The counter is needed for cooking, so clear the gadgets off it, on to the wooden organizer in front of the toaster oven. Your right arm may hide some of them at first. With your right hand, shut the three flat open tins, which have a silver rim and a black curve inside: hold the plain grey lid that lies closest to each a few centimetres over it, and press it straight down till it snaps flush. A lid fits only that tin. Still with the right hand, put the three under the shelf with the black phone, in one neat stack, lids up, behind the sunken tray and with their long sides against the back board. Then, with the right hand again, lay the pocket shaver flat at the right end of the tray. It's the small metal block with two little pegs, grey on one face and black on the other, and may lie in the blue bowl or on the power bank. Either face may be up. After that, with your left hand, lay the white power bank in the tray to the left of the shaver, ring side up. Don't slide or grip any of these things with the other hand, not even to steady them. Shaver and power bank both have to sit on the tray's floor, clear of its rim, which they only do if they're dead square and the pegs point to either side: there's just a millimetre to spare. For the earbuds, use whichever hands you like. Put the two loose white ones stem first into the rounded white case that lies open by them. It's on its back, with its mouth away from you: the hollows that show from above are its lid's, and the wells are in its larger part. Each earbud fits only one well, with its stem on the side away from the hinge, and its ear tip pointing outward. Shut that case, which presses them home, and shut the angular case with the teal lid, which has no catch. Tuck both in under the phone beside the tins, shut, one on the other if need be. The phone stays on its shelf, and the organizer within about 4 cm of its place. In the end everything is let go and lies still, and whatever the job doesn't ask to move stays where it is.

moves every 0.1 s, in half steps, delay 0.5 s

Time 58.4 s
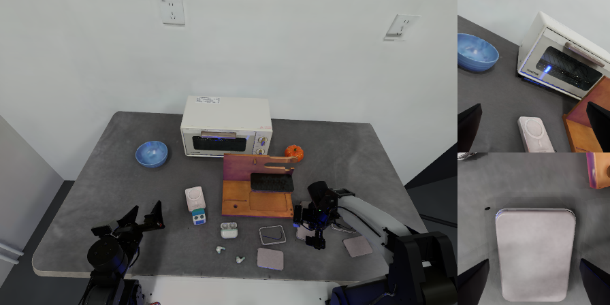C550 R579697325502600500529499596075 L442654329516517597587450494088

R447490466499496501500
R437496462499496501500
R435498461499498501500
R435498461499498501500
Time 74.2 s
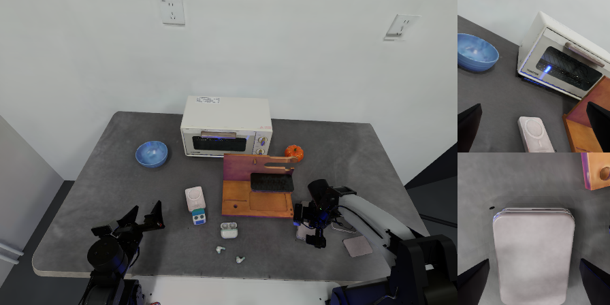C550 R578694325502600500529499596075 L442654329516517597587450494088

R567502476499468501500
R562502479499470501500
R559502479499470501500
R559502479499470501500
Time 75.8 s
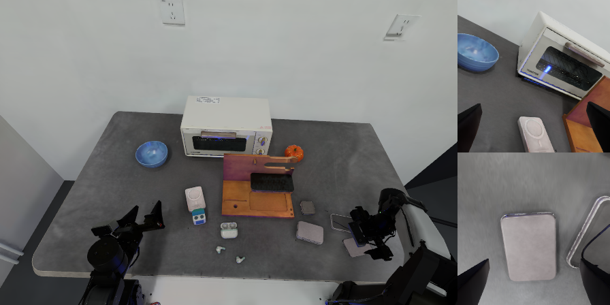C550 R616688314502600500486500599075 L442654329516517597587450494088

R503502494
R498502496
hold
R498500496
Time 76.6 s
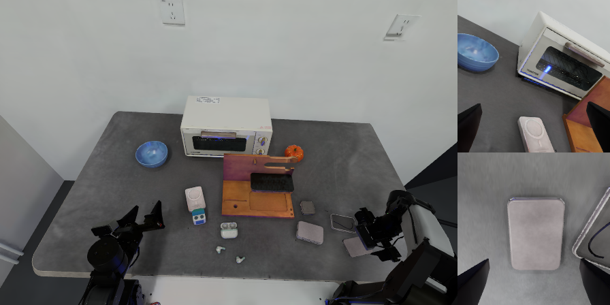C550 R620688314502600500481501598075 L442654329516517597587450494088

hold
hold
hold
R499520501
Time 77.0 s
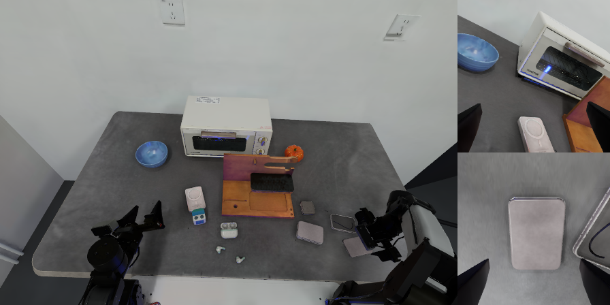C550 R619688313502600499480501598075 L442654329516517597587450494088

R497534503
R499538507
R503530511
R502524510
R503516508
R502514507
R503514506
R502514504
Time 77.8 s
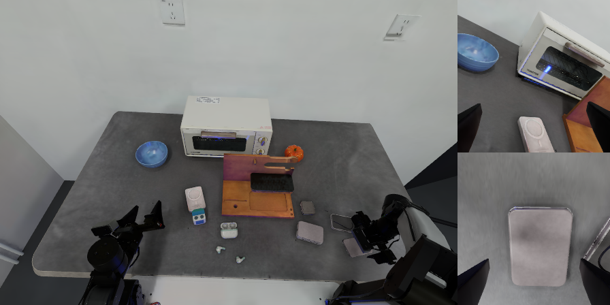C550 R619695313501600498480502598075 L442654329516517597587450494088

R503514506
R503514506
R502510504
R502504504
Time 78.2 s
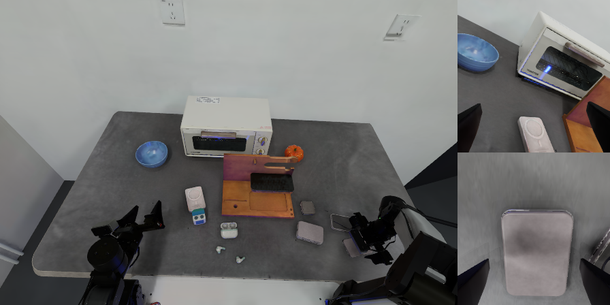C550 R619698313501600498480502598075 L442654329516517597587450494088

R502500504
R502500504
R502500504
R502500504
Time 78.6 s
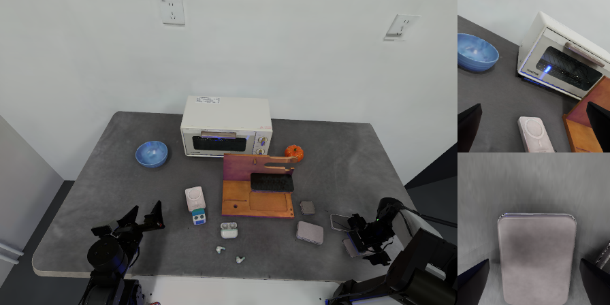C550 R619700313501600499480502598075 L442654329516517597587450494088

hold
hold
hold
hold
R500500500501502501460
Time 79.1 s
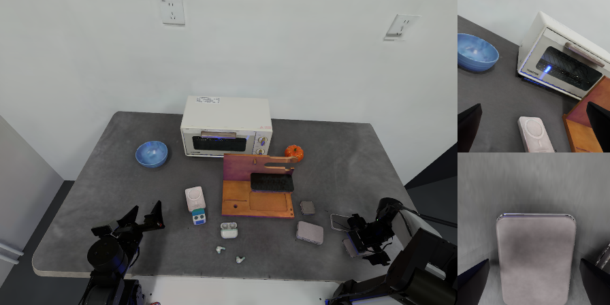C550 R619700314501600499480501598075 L442654329516517597587450494088

R500500500501500501460
R500500500501500501460
R500500500500500500460
R500500500500500500460
R500500500500500500460
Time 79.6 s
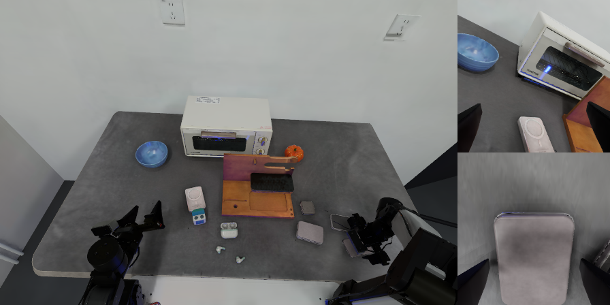C550 R619700314501600499481501598062 L442654329516517597587450494088

R500488500
R500476500
R499468499
R497468497
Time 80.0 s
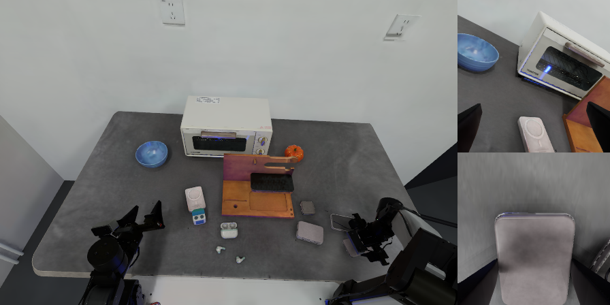C550 R619700314501600500481501598059 L442654329516517597587450494088

R496468499499502501490
R496466502
R488474527499518501490
R480484553499532501490
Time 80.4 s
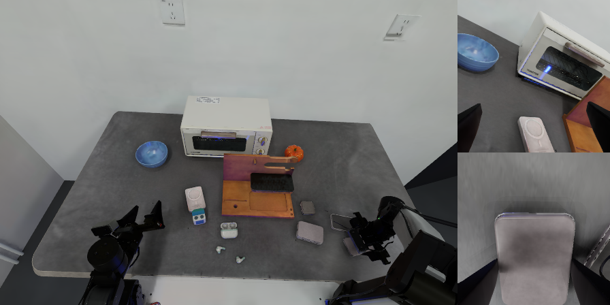C550 R619697314502600500481500598059 L442654329516517597587450494088

R485494539499528501490
R488494533499528501490
R488494536497528500490
R485494541499528499490
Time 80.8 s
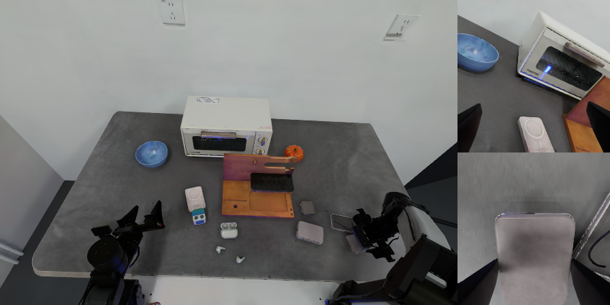C550 R618691316501600500484500599059 L442654329516517597587450494088

R492496523499518499490
R495496517499516499490
R495496517499514499490
R495496520499514499490
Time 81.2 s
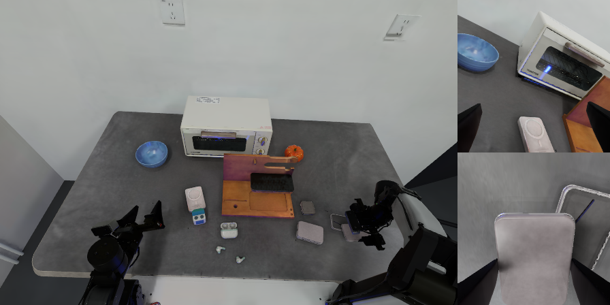C550 R616690325500600500500500600059 L442654329516517597587450494088

R496498516499512499490
R499498510499510499490
R499498510499510499490
R499498513499510499490
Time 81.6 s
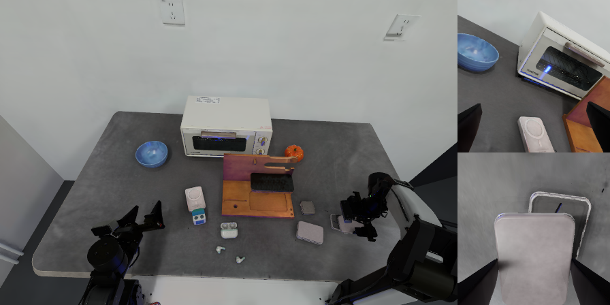C550 R614689330500600500511500599059 L442654329516517597587450494088

R497498511499508499490
R499498507499506499490
R500498506
R500498503
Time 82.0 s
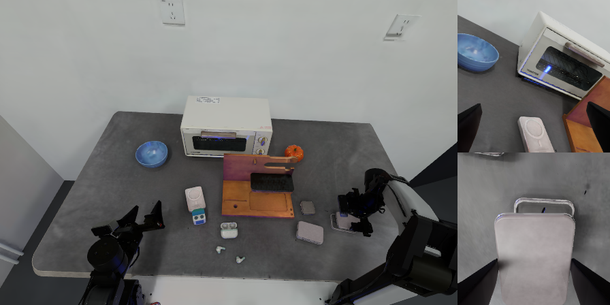C550 R613689333500600500517500599059 L442654329516517597587450494088

hold
hold
hold
hold
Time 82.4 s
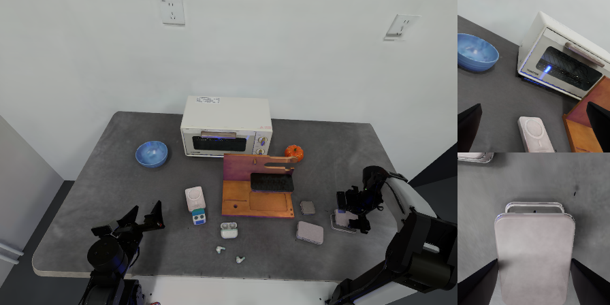C550 R612689334500600500520500598059 L442654329516517597587450494088

R501516499
R500530497
R500526500
R502522504
R503522506
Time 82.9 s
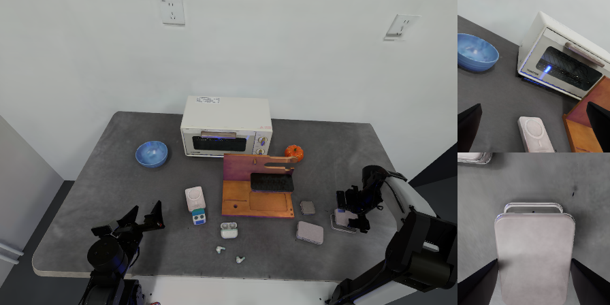C550 R612689334501600500521500598059 L442654329516517597587450494088

R503526503
R502516504
R502514504
R501514501
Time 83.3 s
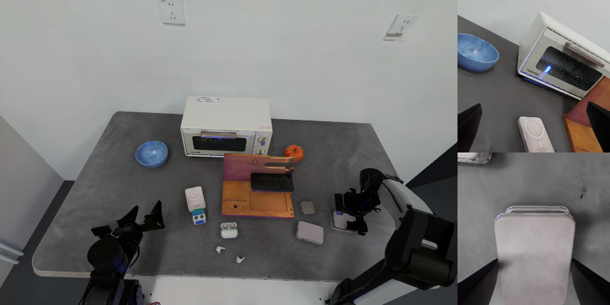C550 R612693334501600499521501598059 L442654329516517597587450494088

R501514501
R501514501
R500518500
R500516500
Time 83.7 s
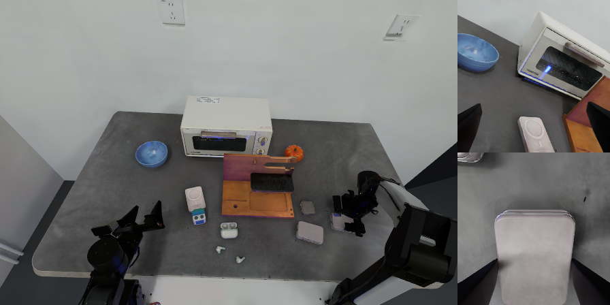C550 R612696334501600499521501598059 L442654329516517597587450494088

R501510501
R500510500
R500510500
R500510500
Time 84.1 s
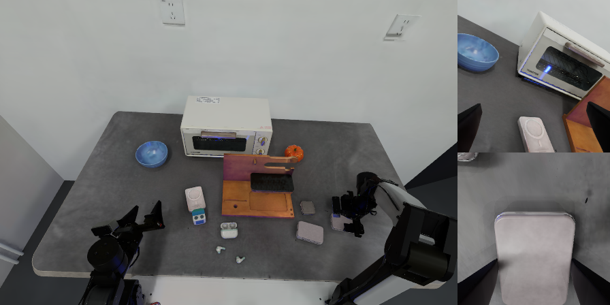C550 R612699334501600499521500598059 L442654329516517597587450494088

R500510500
R500510500
R500510500
R500510500
R500510500
R500510500
R500510500
R500510500
R500510500
R500496500
R500482500
R500470500
R499462499
R490462493499502499490
R481464491
R456470486500504500490
R437478482500506500490
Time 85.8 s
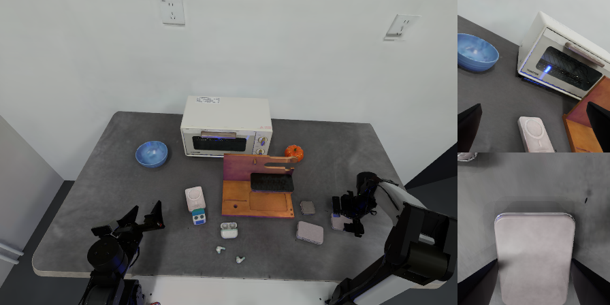C550 R613696334501600500521500598059 L442654329516517597587450494088

R426484476499508501490
R454492484499506501490
R454490484500508500490
R442488483500508500490
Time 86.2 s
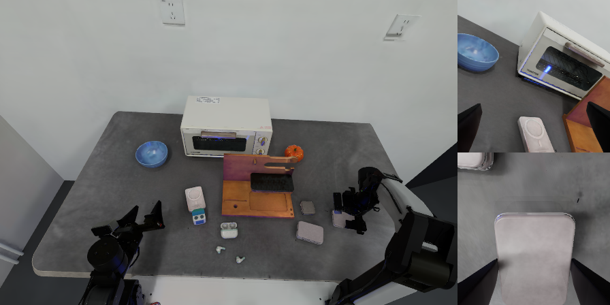C550 R609689334502600500521500598059 L442654329516517597587450494088

R432484482501506501490
R456490486499506501490
R464492488500506500490
R466492490500506500490
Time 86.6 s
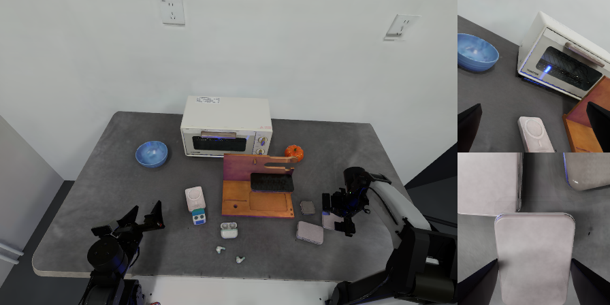C550 R598687330502600499524500597059 L442654329516517597587450494088

R464492491
R472494492500506500490
R479494493
R484494496
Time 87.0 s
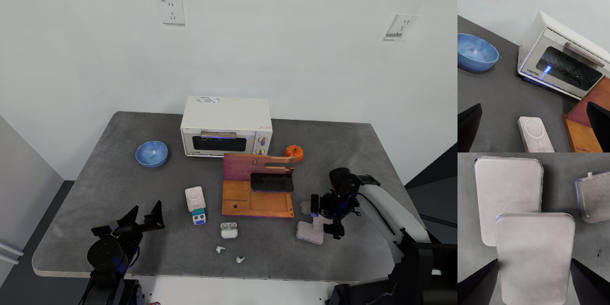C550 R588685328502600499526500596059 L442654329516517597587450494088

R486496498
R486496498
R486494498
R493496499
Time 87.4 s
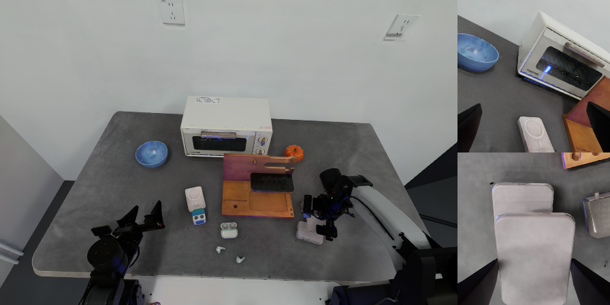C550 R582684326501600499528501596059 L442654329516517597587450494088

R494496500501502501490
R493496502
R493496502
R496498502
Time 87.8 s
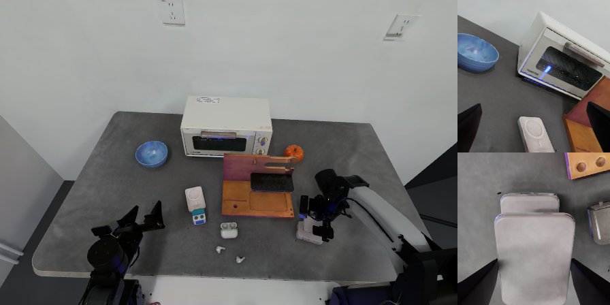C550 R579683325501600499529501596059 L442654329516517597587450494088

hold
hold
hold
hold
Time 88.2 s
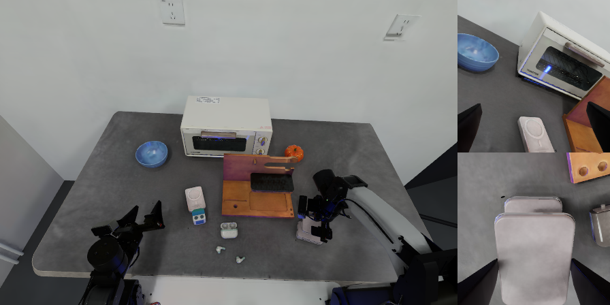C550 R578683325501600499529501596059 L442654329516517597587450494088

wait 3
R500514500
R499526499
R499528501501502499490
R499524504
R499518504
R500516503
R503512503
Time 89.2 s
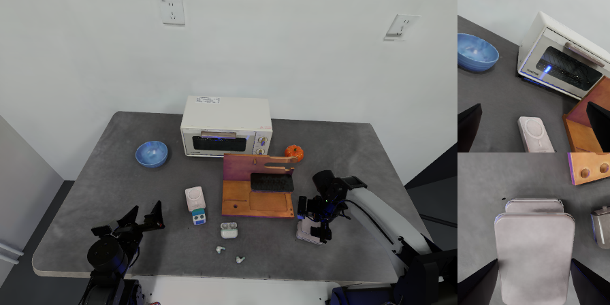C550 R578685324501600499529501596059 L442654329516517597587450494088

R503514503
R503514503
R503514503
R503508503
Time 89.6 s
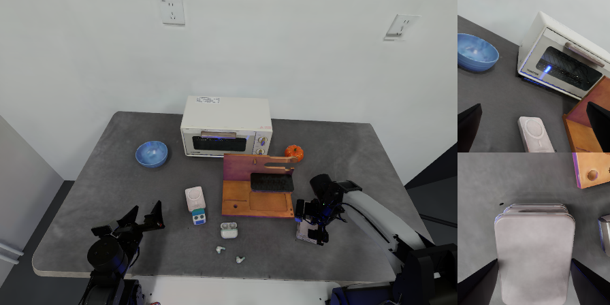C550 R577689324501600499530501595059 L442654329516517597587450494088

R503504503
R504502501
R504502501
hold
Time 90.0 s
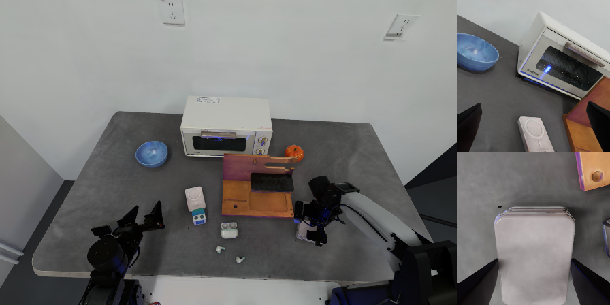C550 R577691324501600499530501595059 L442654329516517597587450494088

hold
R503500500500500500522
R501500501500500500522
R500500500500500500518
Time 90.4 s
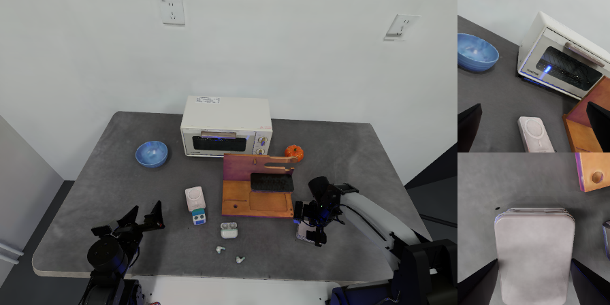C550 R577692324501600499530500595059 L442654329516517597587450494088

hold
hold
hold
hold
R504476498503500508500
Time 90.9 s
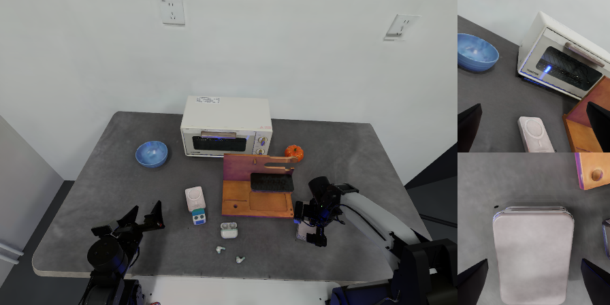C550 R578692325502600499530500595079 L442654329516517597587450494088

R508454497505500515500
R511464494508498527500
R512486490508498535500
R512500490508496538500
R511502494512494539500
R510502496515494539500
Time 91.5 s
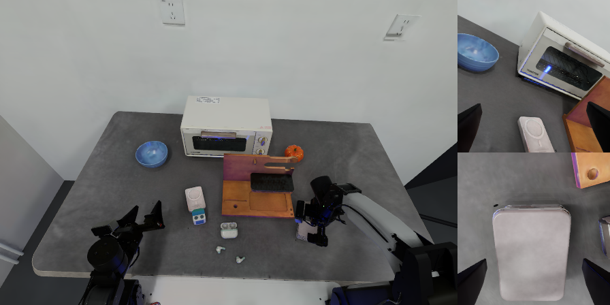C550 R579688325497600503531498595079 L442654329516517597587450494088

R510502498515496539500
R510502498515494539500
R511502497515494539500
R508500494515494539500
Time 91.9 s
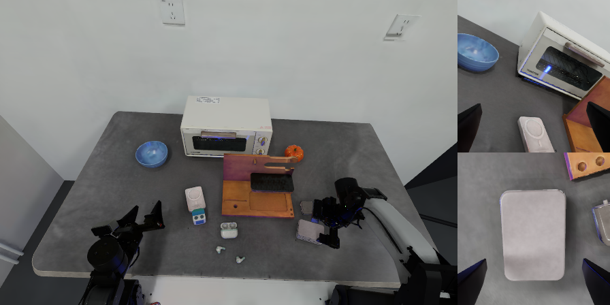C550 R582687323476597507532501595079 L442654329516517597587450494088

R507498493514496541500
R507498493511496538500
R507498493511496532500
R504496496511496527500
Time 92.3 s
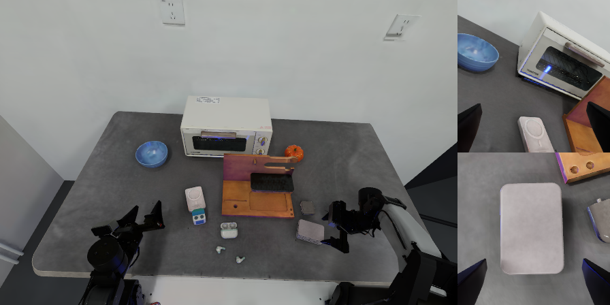C550 R586688323454587515531500595079 L442654329516517597587450494088

R503494494511498527500
R506496494509498528500
R506496494508498530500
R500494494505498518500
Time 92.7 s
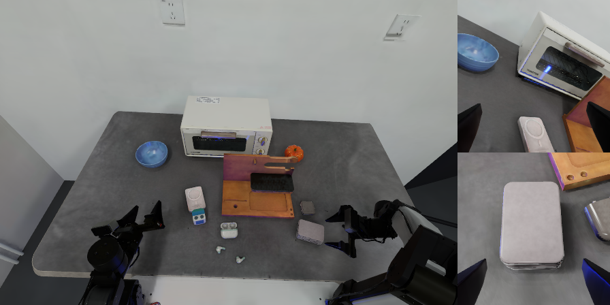C550 R589689322436574520530501595079 L442654329516517597587450494088

R494492494502500510500
R494492497
R494494497
R494494497
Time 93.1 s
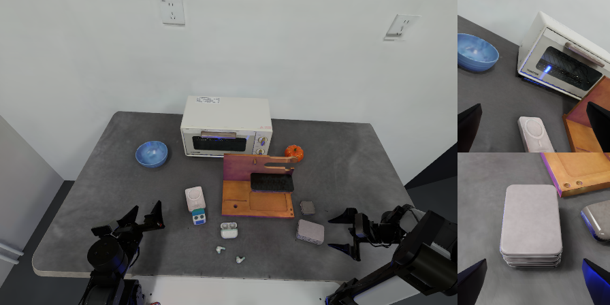C550 R591689321425562523530500596079 L442654329516517597587450494088

R494494497
R494496497
R497498497
hold
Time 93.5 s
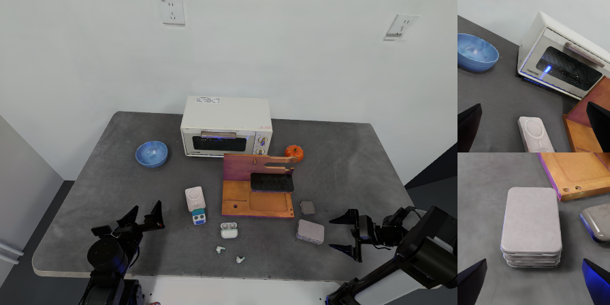C550 R591689321423560524529499596079 L442654329516517597587450494088

hold
hold
hold
R487516505
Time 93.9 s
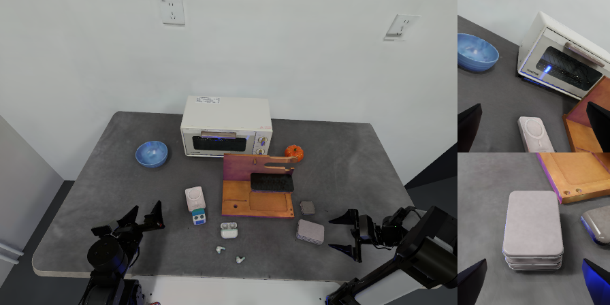C550 R590688321422558524529500596079 L442654329516517597587450494088

R479530508
R478536512
R483530512
R489522509
R492518509
R493516507
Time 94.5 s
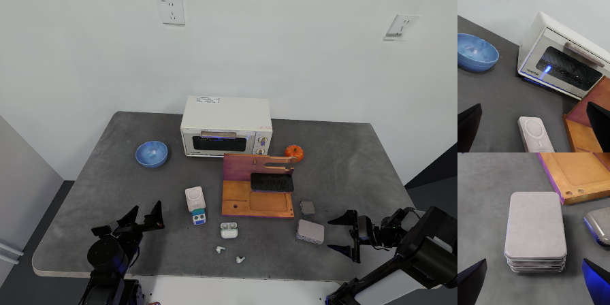C550 R588690320422558523529501596079 L442654329516517597587450494088

R493516507
R492516506
R492516506
R493514507
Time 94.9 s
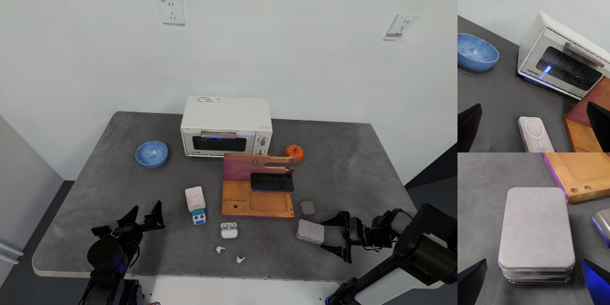C550 R585695322422558524530501596079 L442654329516517597587450494088

R496510507
R499506504
R500504503
hold
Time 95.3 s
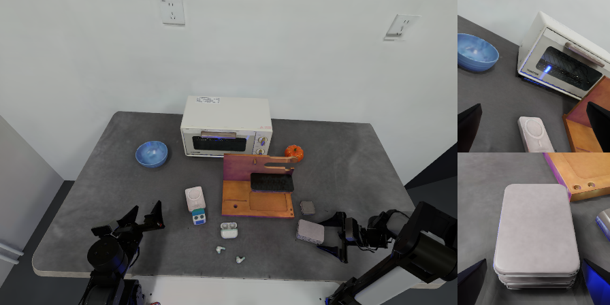C550 R583697322422558524530501596079 L442654329516517597587450494088

hold
R500502503501500499460
R500500503500500500460
R500500500500500500460
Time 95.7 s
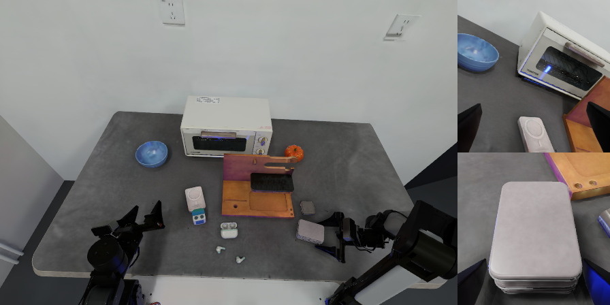C550 R583698323422558524530500595079 L442654329516517597587450494088

R500500500500500500460
R500500500500500500460
R500500500500500500460
R500494500
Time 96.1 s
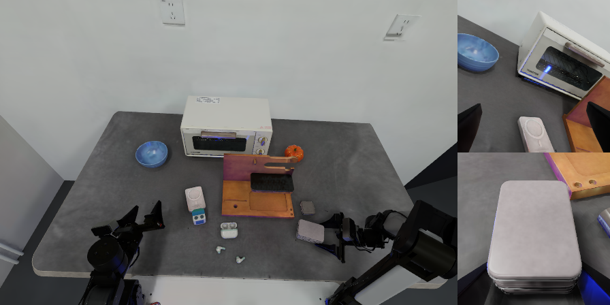C550 R583698323422558524530500595059 L442654329516517597587450494088

R500486500
R500482500
R499480499
R497478497
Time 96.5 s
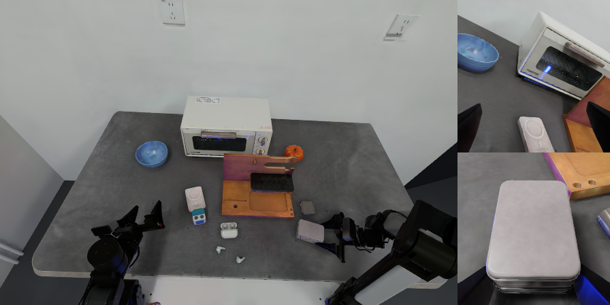C550 R583698323423558524530500595059 L442654329516517597587450494088

R496474499
R475462506499508501490
R455450515500514503490
R437456526500520506490
R433470533500524506490
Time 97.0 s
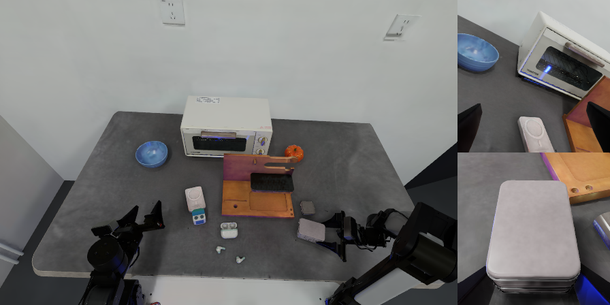C550 R583695323423559524530499595059 L442654329516517597587450494088

R458484526500518506490
R464490529503520506490
R458496526502518504490
R457496531503516503490
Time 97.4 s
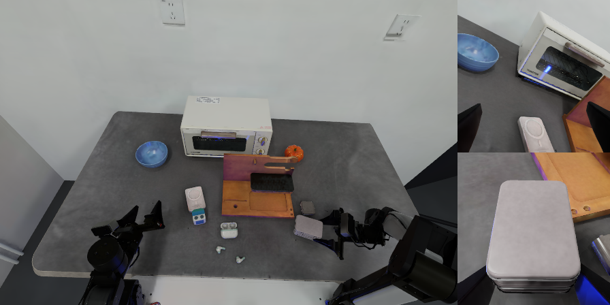C550 R576689324425560528535499594059 L442654329516517597587450494088

R479496527504514501490
R486502523504510501490
R486506520506508500490
R485506519506506500490
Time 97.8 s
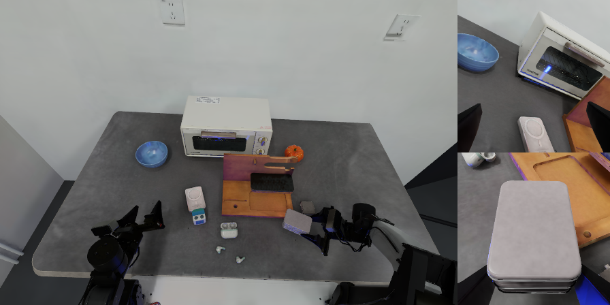C550 R566688327427559535544502590059 L442654329516517597587450494088

R489502520507506498490
R492502520507506498490
R492502517507504498490
R492502517508504500490
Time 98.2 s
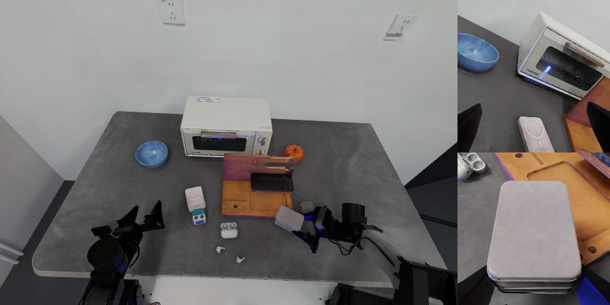C550 R562690329429559539550503587059 L442654329516517597587450494088

R492500517508504500490
R495496517508504500490
R499492516508502500490
R500490514507502498490
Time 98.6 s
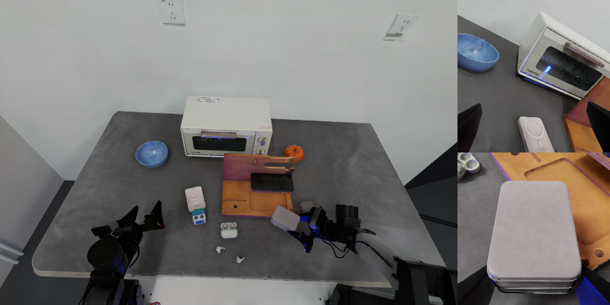C550 R559692330430559541552503585059 L442654329516517597587450494088

R502490513507500498490
R502490513507500498490
R502492513506500500490
R502492510506500500490
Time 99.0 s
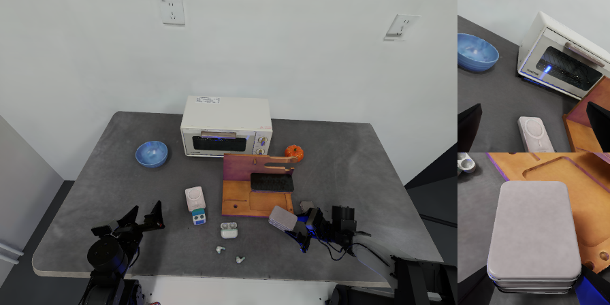C550 R558693331431559542554503584059 L442654329516517597587450494088

R500494506
R500496503
hold
hold
